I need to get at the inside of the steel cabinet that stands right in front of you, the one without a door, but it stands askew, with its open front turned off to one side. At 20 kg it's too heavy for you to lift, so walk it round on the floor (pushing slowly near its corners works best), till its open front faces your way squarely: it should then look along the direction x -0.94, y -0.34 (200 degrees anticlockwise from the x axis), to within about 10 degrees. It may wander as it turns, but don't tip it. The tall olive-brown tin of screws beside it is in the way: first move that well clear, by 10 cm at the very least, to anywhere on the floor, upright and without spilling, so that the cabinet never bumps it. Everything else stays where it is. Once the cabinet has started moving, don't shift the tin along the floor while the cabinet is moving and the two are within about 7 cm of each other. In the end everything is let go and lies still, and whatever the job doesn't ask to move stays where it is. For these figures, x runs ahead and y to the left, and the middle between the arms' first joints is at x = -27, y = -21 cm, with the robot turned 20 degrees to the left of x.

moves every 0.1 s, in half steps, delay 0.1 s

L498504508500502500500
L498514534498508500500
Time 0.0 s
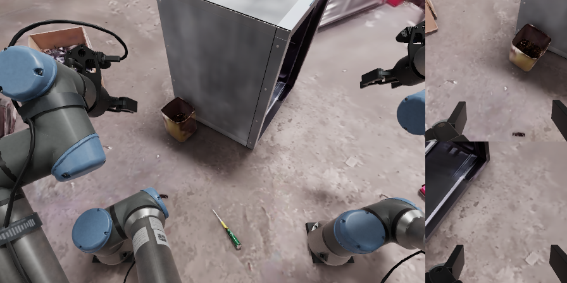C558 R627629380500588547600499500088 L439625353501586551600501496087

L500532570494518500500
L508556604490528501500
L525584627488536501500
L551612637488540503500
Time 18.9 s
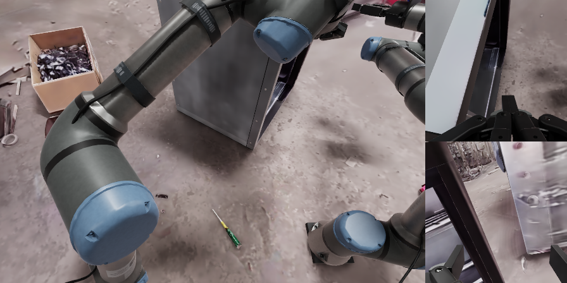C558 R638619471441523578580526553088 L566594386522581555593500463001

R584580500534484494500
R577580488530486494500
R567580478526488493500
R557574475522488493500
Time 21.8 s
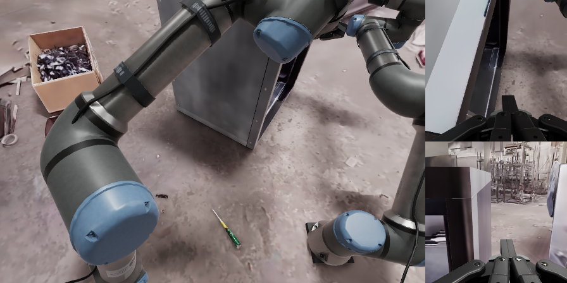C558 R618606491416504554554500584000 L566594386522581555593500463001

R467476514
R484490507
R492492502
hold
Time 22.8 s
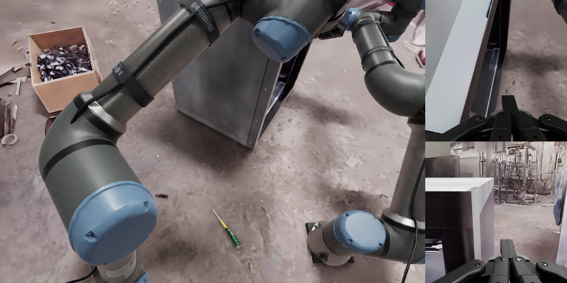C558 R613602493415504553553500585000 L565593386522581555593500463001

R496496494 L496504502
R496496494 L494504504
R496498494 L494502502
R496498494 L496502504
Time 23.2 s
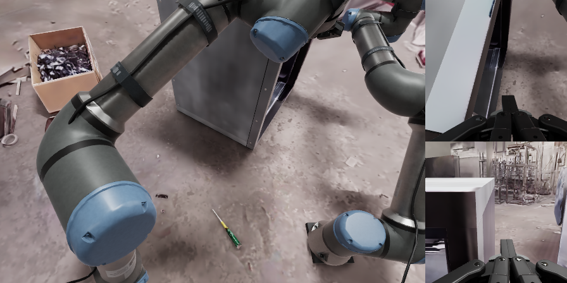C558 R612602492415504553553500585000 L565593387522581555593500463001

R496496494 L496502502
R496496494 L496502502
R496496494 L494502502
R496498494 L496502502
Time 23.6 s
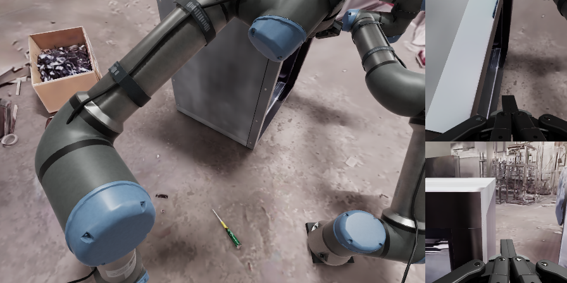C558 R612602491415504553553500585000 L564593387522581555593500463001

R496496494 L496502504
R496496494 L496502502
R496496494 L494502504
R498498494 L494502502
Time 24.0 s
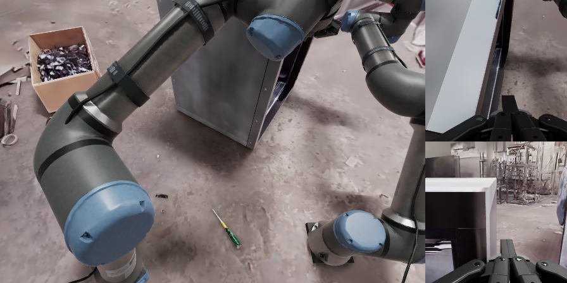C558 R611602490415504553553500585000 L563593388522581555593500463001

R496498494 L496502504
R496496494 L496502502
R496496494 L496502502
R496496494 L494504502
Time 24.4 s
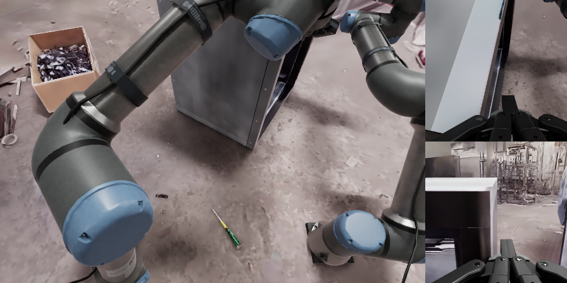C558 R611602490415504553553500585000 L562593388522581555593500463001

R496498494 L494504502
R496496494 L494504504
R500500500 L500500500
L500500500
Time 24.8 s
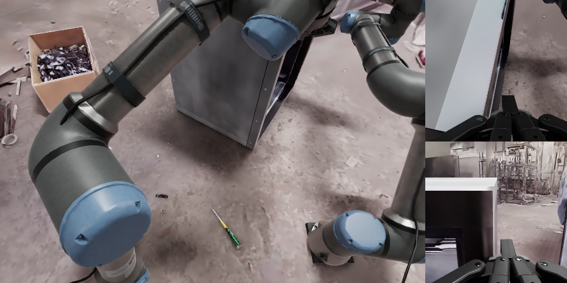C558 R611602489415504553553500585000 L561593388522581555593500463001

R500500502
hold
hold
hold
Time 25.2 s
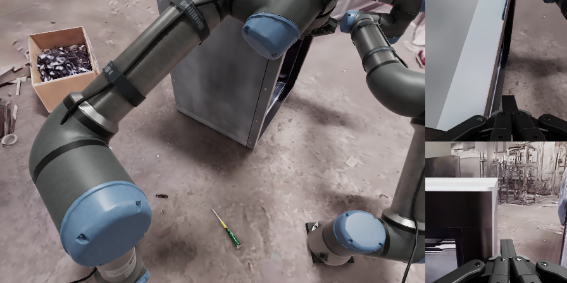C558 R610602490415504553553500585000 L561593388522581555593500463001

hold
R500500498
R500500496
R498498494
R498494494
R500500500
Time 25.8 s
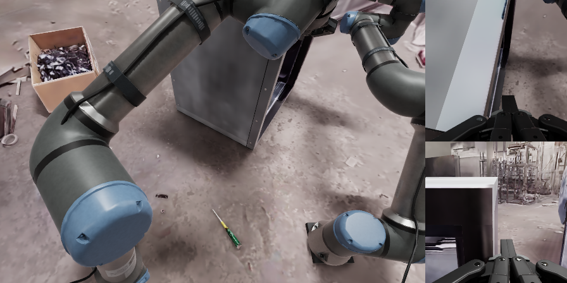C558 R610603489415504553553500585000 L561593388522581555593500463001

hold
R500500502
hold
hold
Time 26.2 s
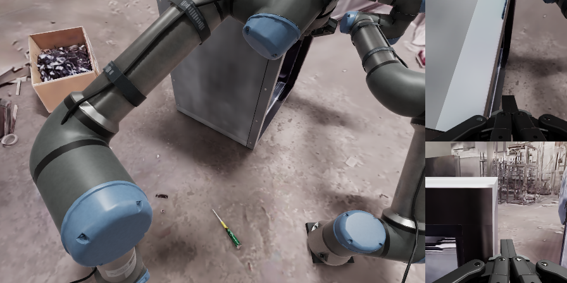C558 R610603490415504553553500585000 L561593388522581555593500463001

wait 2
R500494498 L498504502
R502490498 L496508504
R500490494498502500500 L492508502
R500490492 L488506501498502500500
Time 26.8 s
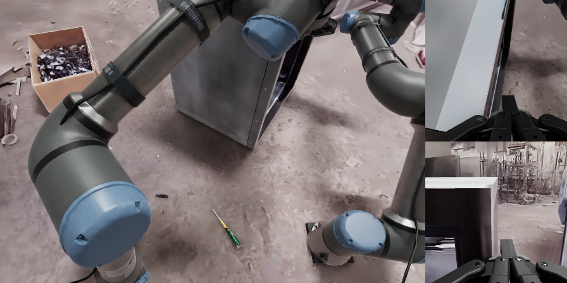C558 R611603490415504553553500585000 L561593388522580555593500463001

R497494490 L486504499
R493494490 L486502499
R491494488502502500500 L480500497
R487490487 L478498497500502500499
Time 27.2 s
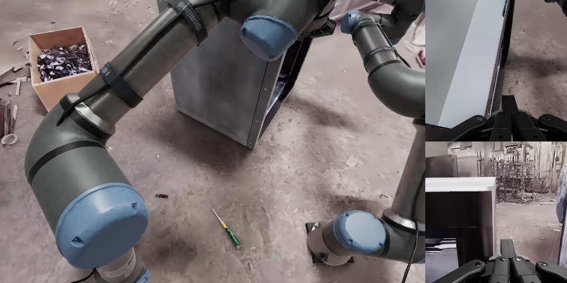C558 R611602489416504554554501584000 L561593387522581554593500463001

R487492481 L478494497
R483486483 L486490497500502500500
R483486477502500500500 L480492499
R500500500500500500500 L500500500
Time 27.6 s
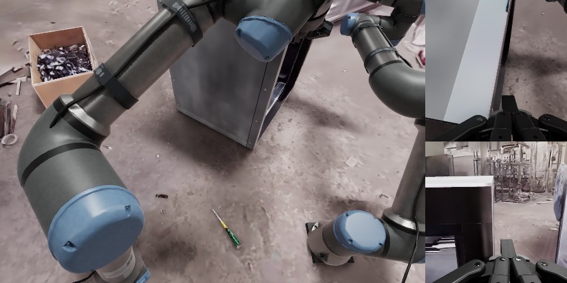C558 R611603489417505556556501583000 L558593386523581554592499461001

R500500500 L500500500
R505498514 L502498500
R503496510 L506498502
R504500508 L510498501
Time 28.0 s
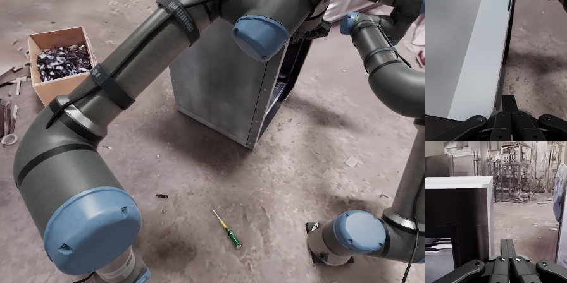C558 R612603490417505556556501583000 L558593386523581554592500461001

L508498502
L500496500
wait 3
R500524504500500498500
R503592516498496494500
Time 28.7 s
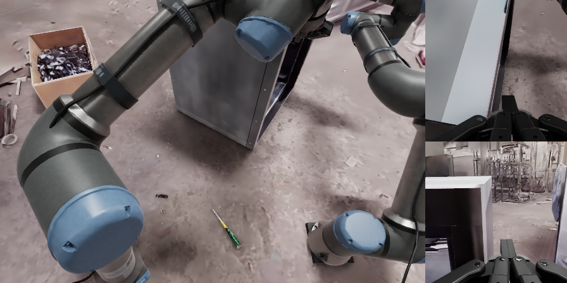C558 R612603490417505556556501583000 L559593386523581554592499461001

R507684526495494488500
R507764526493488484500
R507806510491486484500
R502704500493490490500
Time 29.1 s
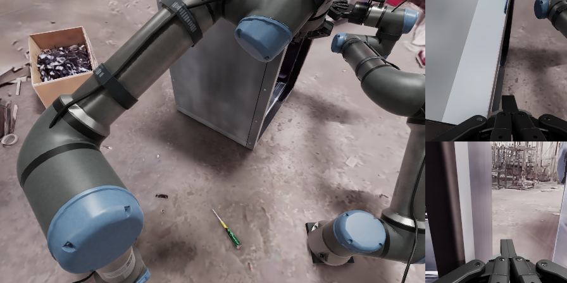C558 R613637494415512552552500585000 L559593386523581554592499461001

R501698484494492492500
R498698470496490492500
R498734458496486492500
R498650466498490494500
